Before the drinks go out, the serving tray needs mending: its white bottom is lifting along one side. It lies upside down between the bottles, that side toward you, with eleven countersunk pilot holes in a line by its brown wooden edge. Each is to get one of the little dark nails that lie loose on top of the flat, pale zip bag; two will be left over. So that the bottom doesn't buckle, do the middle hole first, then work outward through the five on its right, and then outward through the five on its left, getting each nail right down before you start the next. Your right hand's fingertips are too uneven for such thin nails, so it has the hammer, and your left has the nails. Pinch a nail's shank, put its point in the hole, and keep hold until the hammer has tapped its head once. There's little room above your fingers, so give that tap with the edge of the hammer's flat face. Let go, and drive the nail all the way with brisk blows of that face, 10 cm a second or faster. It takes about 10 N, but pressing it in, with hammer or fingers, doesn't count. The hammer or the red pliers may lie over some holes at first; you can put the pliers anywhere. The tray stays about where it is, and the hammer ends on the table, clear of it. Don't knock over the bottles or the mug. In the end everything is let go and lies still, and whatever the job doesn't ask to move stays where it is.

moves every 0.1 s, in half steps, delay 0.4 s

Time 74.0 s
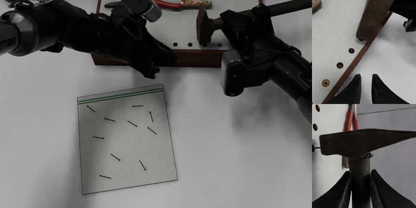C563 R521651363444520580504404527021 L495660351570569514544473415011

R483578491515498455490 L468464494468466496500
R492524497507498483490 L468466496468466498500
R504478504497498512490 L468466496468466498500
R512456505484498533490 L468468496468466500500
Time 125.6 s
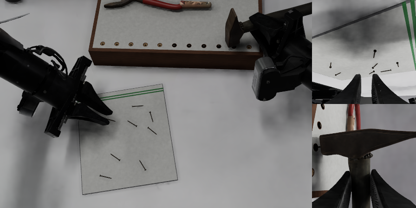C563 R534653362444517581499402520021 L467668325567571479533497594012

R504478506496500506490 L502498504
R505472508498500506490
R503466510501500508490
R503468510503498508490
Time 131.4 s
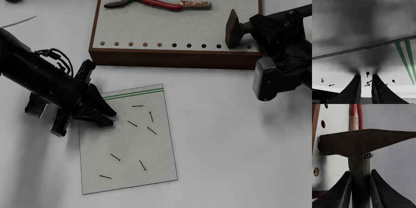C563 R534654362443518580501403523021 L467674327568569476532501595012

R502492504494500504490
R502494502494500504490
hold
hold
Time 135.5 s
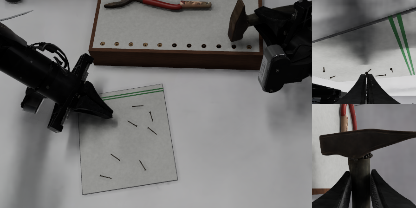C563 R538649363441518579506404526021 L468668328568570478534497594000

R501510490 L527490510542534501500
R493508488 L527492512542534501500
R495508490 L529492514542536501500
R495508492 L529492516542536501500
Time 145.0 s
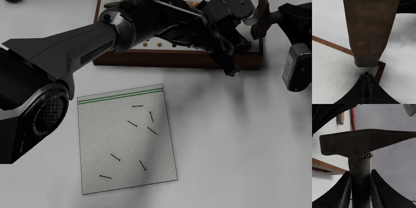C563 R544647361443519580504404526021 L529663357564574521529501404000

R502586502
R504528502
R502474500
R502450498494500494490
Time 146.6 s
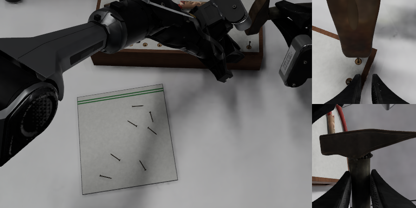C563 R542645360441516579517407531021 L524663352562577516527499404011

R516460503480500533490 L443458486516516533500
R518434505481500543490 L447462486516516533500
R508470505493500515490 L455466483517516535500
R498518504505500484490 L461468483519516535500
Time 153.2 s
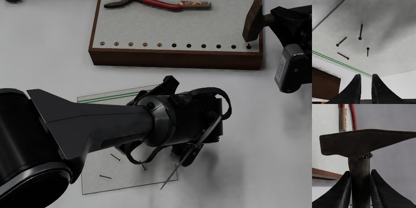C563 R542649361441518579513406531021 L477667328448575540443504418011

R493540480503500484490 L494528496494500506500
R498492504493498515490 L494528498496500506500
R505470508480498533490 L496524498
R509444507481498543490 L496522498
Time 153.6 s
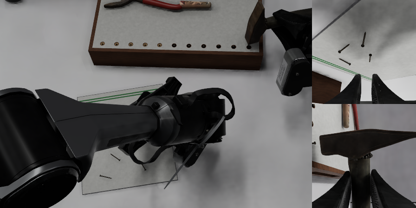C563 R542654360444519580502403525021 L478669328447575539443502418011

R502480502493500517490 L496520498
R494530498505500486490 L496520500
R491568481513500461490 L496520500
R491586465513500453490 L494518500
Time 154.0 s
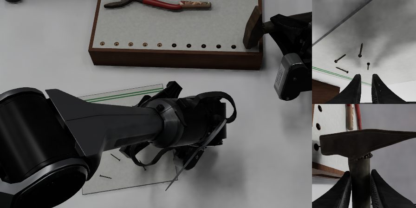C563 R542651361441517579513406530021 L478672328446575538443501418011

R495540482503500484490 L494516500
R498494506493498515490 L494512500
R505472510480498533490 L494510500
R509446507479498544490 L494510500
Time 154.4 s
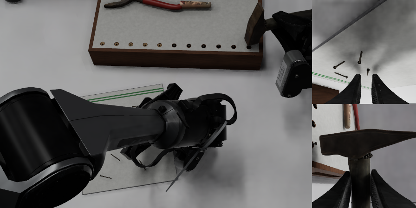C563 R542654360444519580502403524021 L478673327446575538443501418011

R502484502493500517490 L494510500
R494532498505500486490 L494508500
R493570480513500461490 L494506502
R491586465513500453490 L496506500
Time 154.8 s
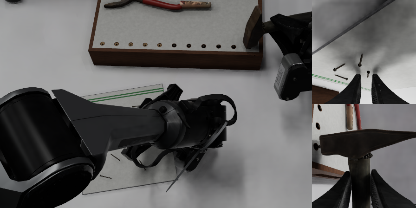C563 R542651361441517579513405530021 L478674327446575538443501418011

R495538482503500484490 L496504500
R496496506493500513490 L496504498
R505472508480498532490 L496504498
R506444506481498541490 L498504498
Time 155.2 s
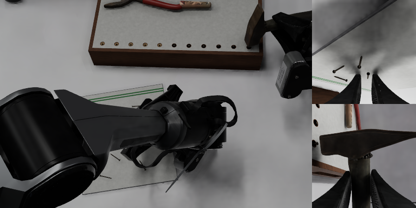C563 R542654361443518580505404526021 L478674328446575538443500418011

R508444501486500533490 L498504498
R498494500498500504490 L498504498
R492546497508500475490 L498504498
R487584493511500457490 L498504498
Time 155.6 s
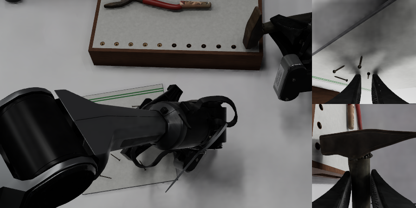C563 R542651361441517579513405530021 L478674328446574539443500418011

R485598487513500451490 L498504498
R491542491503500482490 L498504498
R502486496493500513490 L498504498
R512464495480500533490 L498504498
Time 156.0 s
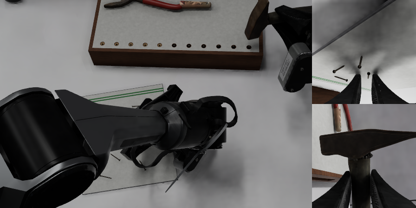C563 R542652361442517580509404527021 L478674328445574539443500418011

R514438497479498544490 L498504498
R504478496493500517490 L498504498
R494532494503498486490 L498504498
R487574491511500461490 L498504498
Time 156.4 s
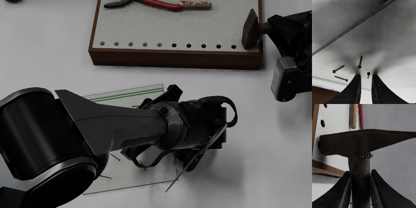C563 R542653361443518580507404527021 L478674328445574539443500418011

R483588487511500457490 L498504498
R485572487508500465490 L498504498
R493530490501500488490 L498504498
R501518492492500499490 L498504498
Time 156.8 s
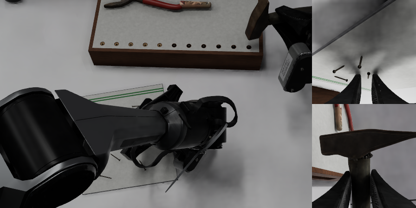C563 R542652361442517580508404527021 L478674328445574539443500418011

R504510494486500505490 L498504498
R504504494486500507490 L498504498
R502498496490500507490 L498504498
R502492498494500506490 L498504498
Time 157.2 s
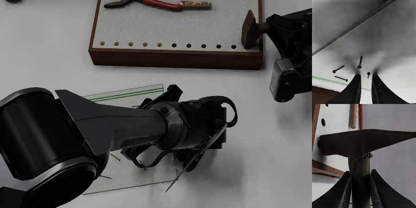C563 R541654361444517581499402520021 L478674328445574539443500418011

R502486498496498506490 L498504498
R502484500497498508490 L498504498
R502484502497500508490 L498504498
R500486502496500506490 L498504498
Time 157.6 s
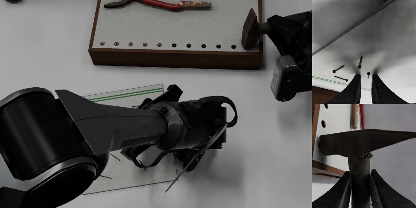C563 R541654361443520580503403526021 L478674328445574539443500418011

R500492502 L498504498
L498504498
L498504498
L498504498
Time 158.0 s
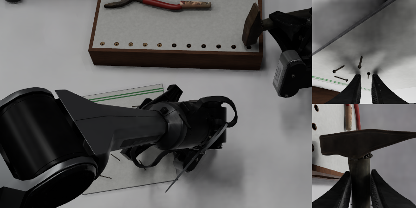C563 R541652361442519579507404528021 L478674328445574539443500418011

L498504498
L498504498
L498504498
L498504498
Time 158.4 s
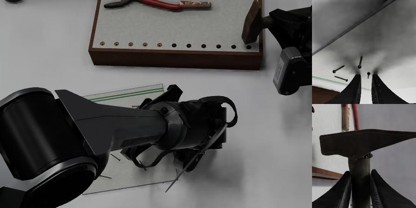C563 R541651361442519579507404528021 L478674328445574539443500418011

L498504498498500500489
L498504498498500500489
L500504498
L500504500
L500504500
L502504498
L502504498
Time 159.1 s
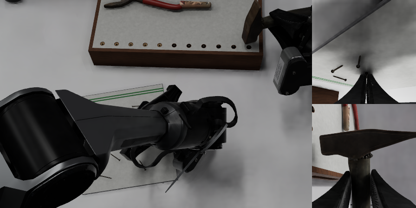C563 R541651361442519579507404528021 L477674328445574538443500418000

hold
L500484498
L500466498
L500468498
L500470500
L500472502
L500474502
L498474502
L498474504
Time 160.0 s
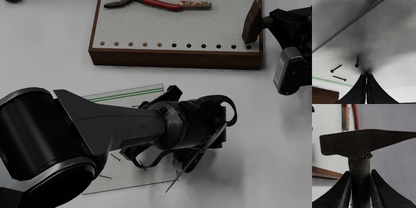C563 R541651361442519579507404528021 L478674327445575537442498419000

L498478502
L496486500
L498490500
L500496502
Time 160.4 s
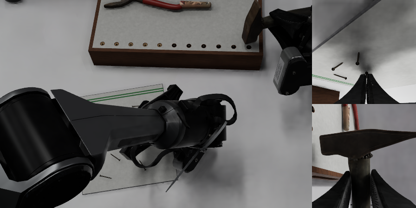C563 R541651361442519579507404528021 L478672327446575538442499419000

L500498502
hold
hold
L503478508501494490500
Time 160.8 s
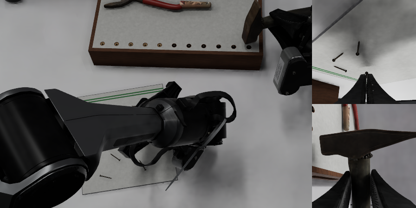C563 R541651361442519579507404528021 L477671327445575538442499418000

L501458514501490480500
L501456518496482470500
L501466520489476465500
L503478520487476461500
L508482522485476457500
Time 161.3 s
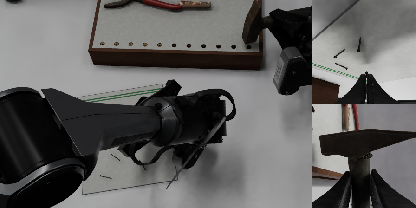C563 R541651361442519579507404528021 L477668328447577537444502417000

R474492502504498500490 L510484525487478455500
R446484506506494498490 L512484527487480455500
R426480509506496496490 L514486529489480455500
R417478512506500496490 L514486531491480455500
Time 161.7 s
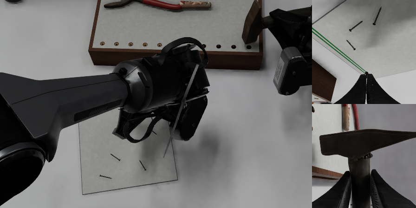C563 R541651361442519579507404528021 L476662332458588524459506409000

R417482512504504494490 L516486533491480453500
R421484514502506494490 L517484535493482452500
R421490514498508496490 L519484539494482450500
R421494514496506498490 L519484541497482452500
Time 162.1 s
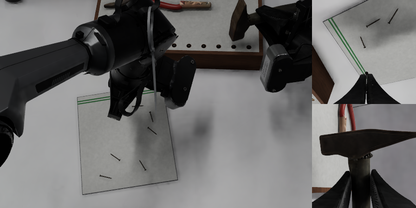C563 R532649363440518578505404526021 L476659336478597512473506404000

R421506514 L519484543498482450500
R421520514496500498490 L519484545500482450500
R446522508 L519486547503482452500
R472518504 L520486549505480452500
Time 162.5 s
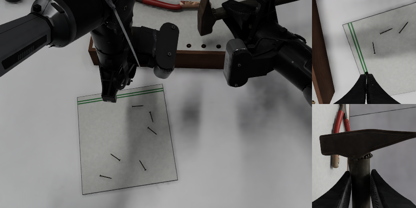C563 R518646365443519580504403526021 L477657341502600504486504401000

R492510501 L522488551505478452500
R496504502 L520492549505478452500
L519502547505476454500
L519510545503476456500
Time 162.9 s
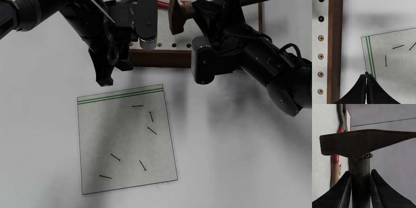C563 R508648366442521579503404528021 L478654347528596504498504400000

L521516545503474458500
L521520545503472458500
L523526540502474466500
L520532533500478474500
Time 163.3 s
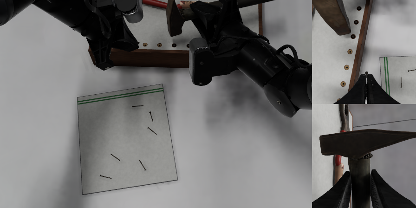C563 R509648366443521579503404527021 L481651353549586510510506401000

L518534527499482480500
L511532517497486486500
L509530507498492494500
L506530500496496500500
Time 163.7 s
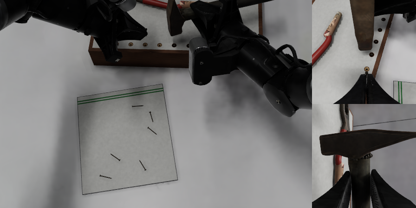C563 R509649366443521580503404527021 L485653361566572521525505403000

L506530496494498502500
L506530494492500503500
L510528493494500502500
L515524491
